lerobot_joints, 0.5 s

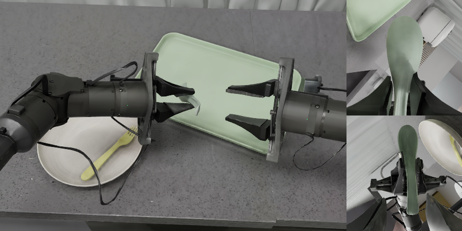R joints 3 84 -63 83 63 25, 337 -72 205, 35 90 -25, -63 2 -78, 41. L joints -15 98 -74 -83 56 -21, 375 7 166, 27 -91 -30, 61 -8 79, 21. Camera 12 15 638, 57 2 -82, 4 -100 0
{"right_j1.pos": 3.1, "right_j2.pos": 84.0, "right_j3.pos": -63.4, "right_j4.pos": 82.9, "right_j5.pos": 62.9, "right_j6.pos": 25.1, "right_grip.pos": 41, "left_j1.pos": -14.6, "left_j2.pos": 97.6, "left_j3.pos": -74.1, "left_j4.pos": -83.2, "left_j5.pos": 56.3, "left_j6.pos": -21.2, "left_grip.pos": 21}

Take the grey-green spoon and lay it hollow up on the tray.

{"right_j1.pos": 12.7, "right_j2.pos": 85.6, "right_j3.pos": -61.0, "right_j4.pos": 92.0, "right_j5.pos": 54.4, "right_j6.pos": 17.3, "right_grip.pos": 40, "left_j1.pos": -14.4, "left_j2.pos": 98.0, "left_j3.pos": -74.3, "left_j4.pos": -85.4, "left_j5.pos": 58.1, "left_j6.pos": -21.0, "left_grip.pos": 17}
